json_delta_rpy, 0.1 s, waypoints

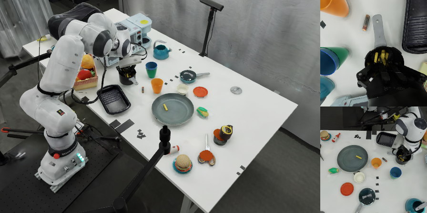R 634 178 51, -1 0 -100, -85 53 0, 11. Camera -273 -717 1110, 56 39 -74, 57 -82 0

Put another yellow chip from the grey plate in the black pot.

{"arm": {"position": {"x": 0.4, "y": -0.4, "z": 1.4}, "rotation": {"roll": -0.2, "pitch": -0.2, "yaw": 0.3}, "grip": 0.00}}
